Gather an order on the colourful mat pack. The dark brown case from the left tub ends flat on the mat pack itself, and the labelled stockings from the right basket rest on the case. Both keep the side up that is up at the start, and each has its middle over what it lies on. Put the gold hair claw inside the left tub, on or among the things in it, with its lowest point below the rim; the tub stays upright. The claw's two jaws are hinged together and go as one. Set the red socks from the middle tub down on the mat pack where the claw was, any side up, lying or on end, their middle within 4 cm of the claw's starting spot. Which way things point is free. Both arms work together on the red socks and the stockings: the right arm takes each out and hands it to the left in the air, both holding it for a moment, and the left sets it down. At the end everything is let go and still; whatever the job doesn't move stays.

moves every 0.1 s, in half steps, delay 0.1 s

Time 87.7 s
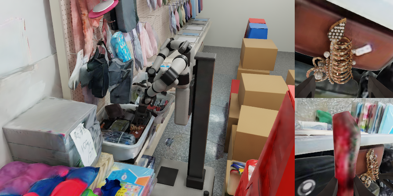C526 R508731691501576435495435424013e546642778 L484742652471596497515501401051e530635594

L498484501
L498486501
L498484501
L498484501
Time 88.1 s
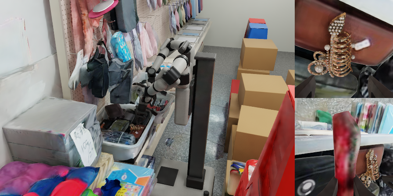C526 R508731690501576435495435424013e546642778 L484740652471596497515501401051e532634594

L498488499
L498494499
L498496501
hold
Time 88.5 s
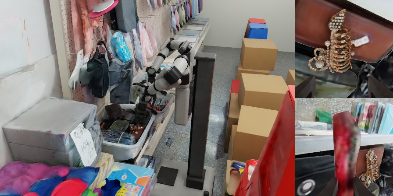C526 R508731690501576435495435424013e546642778 L484738652471596496515501401051e534634593

hold
L498496501
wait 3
L503496516510508499507
L506496532520514498507
L507494544530518497505
L506492546532520496500
L506490540534520496500
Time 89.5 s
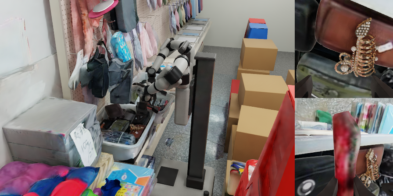C526 R508731690501576435495435424013e546642778 L486736660474595515504516401057e535633593

L508486539534520496500
L514484538534520494500
L512480538534520494500
L513478536533520492500
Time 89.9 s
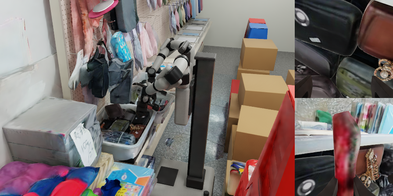C526 R508731690501576435495435424013e546642778 L488732669481589541491540409057e535633593

L515476535533522492500
L517474536534524494500
L517472536534524494500
L519478542531522493500
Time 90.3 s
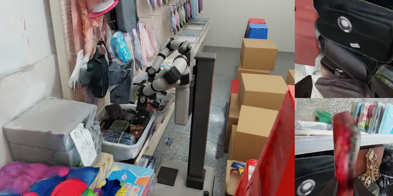C526 R508731690501576435495435424013e546642778 L491726677493577563480561423057e532634594

L519486549531522493500
L517510547517514495500
L507528536505506496500
L501530529
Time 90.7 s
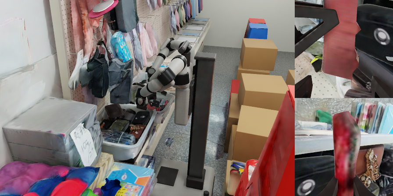C526 R508731690501576435495435424013e546642778 L495723686505565575474574438057e525636595

L497526524
L497522518
L496520514
L495518510
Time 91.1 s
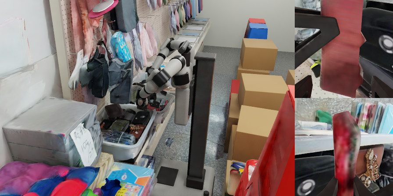C526 R508731690501576435495435424013e546642778 L496727690506565576474574438057e519639597

L495516510
L497514509
L496514507
L496514507
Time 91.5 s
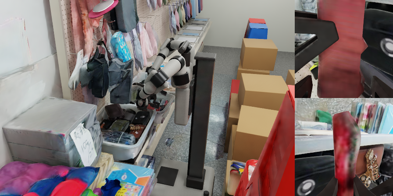C526 R508731690501576435495435424013e546642778 L496729693506565575474574438057e517641598

L494512506
L495508504501498502495
L494506500501498502495e498512494
L496506499500498500491e500510494
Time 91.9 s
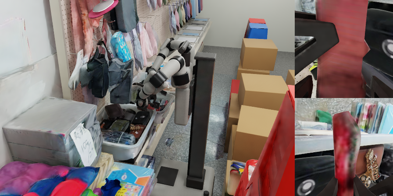C526 R508731690501576435495435424013e546642778 L495730694505565576474574438055e515641599

L499508496499498498491
L505506496499500498491
L505506496499500498491
L504506499499500498491
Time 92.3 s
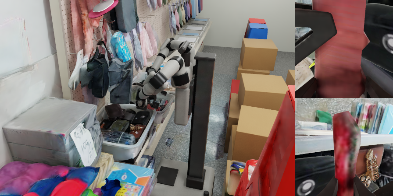C526 R508731690501576435495435424013e546642778 L494730694504565576474574438043e515642598

L504506499499500498491
L505508496499500498491
L505508496499500498491
L503508497499500498495
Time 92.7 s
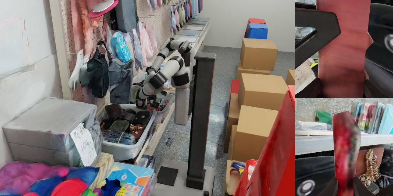C526 R508731690501576435495435424013e546642778 L494729694504565576473574439037e515642598

L505508494499500498495
L505508496499500498495
L505508496499500498506
L503508497
